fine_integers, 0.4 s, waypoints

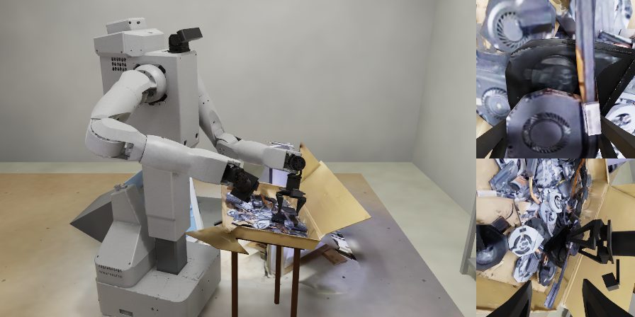R 501 -231 220, 9 72 -69, 35 62 70, 44. L 610 -51 80, -6 -32 -94, -90 -40 19, 74. Camera 961 -1655 914, -32 88 -34, 94 34 0
50087,-23126,21996,-5629,-27753,-12157,4365,60980,-5117,7974,23884,-15108,1759,7396

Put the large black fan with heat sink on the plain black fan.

50104,-23140,21998,-5630,-27758,-12156,4374,61228,-5128,6912,23853,-15091,1872,3324
